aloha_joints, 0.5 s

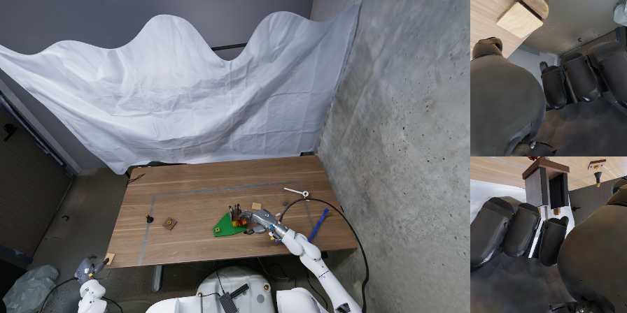R joints -84 -50 6 -125 -17 23 8, 399 -84 225, 14 64 -76, -93 -18 -32, 70, tips -80 -126 220, -79 -210 222, -31 -144 124, -10 -148 121, 4 -149 111. L joints 109 50 -33 -98 -7 20 12, 319 711 63, 48 -9 -87, 19 98 0, 61, tips -59 127 229, -58 200 230, -23 143 133, -4 147 129, 11 154 118. Camera -90 -40 1311, 67 -1 -75, -6 -100 -3
[1.907, 0.864, -0.584, -1.717, -0.127, 0.357, 0.217, 0.65, -0.059, 0.127, 0.229, -0.058, 0.200, 0.230, -0.023, 0.143, 0.133, -0.004, 0.147, 0.129, 0.011, 0.154, 0.118, -1.458, -0.876, 0.110, -2.174, -0.299, 0.394, 0.144, 0.74, -0.080, -0.126, 0.220, -0.079, -0.210, 0.222, -0.031, -0.144, 0.124, -0.010, -0.148, 0.121, 0.004, -0.149, 0.111]

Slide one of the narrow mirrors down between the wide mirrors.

[1.857, 0.852, -0.495, -1.635, -0.105, 0.293, 0.260, 0.63, -0.059, 0.127, 0.229, -0.058, 0.200, 0.230, -0.023, 0.143, 0.133, -0.004, 0.147, 0.129, 0.011, 0.155, 0.117, -1.458, -0.876, 0.110, -2.174, -0.299, 0.394, 0.144, 0.76, -0.079, -0.126, 0.220, -0.079, -0.210, 0.222, -0.031, -0.144, 0.124, -0.010, -0.148, 0.122, 0.004, -0.150, 0.111]
